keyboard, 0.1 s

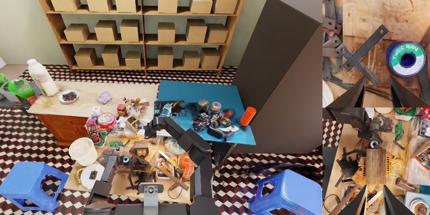R -90 967 615, -49 87 -4, -8 0 100, 25. L -318 1278 564, 3 97 25, 100 -3 0, 38. Camera 1340, 1 73 68, 100 -2 0

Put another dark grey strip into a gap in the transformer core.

L> a2 r1 w6 i1 e7
